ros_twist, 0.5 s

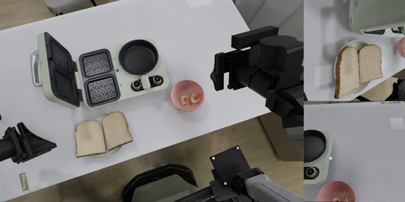R 339 -284 244, 76 2 -64, 2 -100 -1, 74. L 284 288 148, 27 -66 -70, -1 -73 69, 42. Camera 153 -13 744, 31 -8 -95, -27 -96 -1

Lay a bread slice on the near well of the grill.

right_twist: {linear: {x: 0.000, y: 0.000, z: 0.000}, angular: {x: 0.00, y: 0.00, z: 0.00}}
right_gripper: {position: 0.074}
left_twist: {linear: {x: -0.025, y: -0.017, z: -0.122}, angular: {x: -0.39, y: 0.24, z: -0.15}}
left_gripper: {position: 0.042}
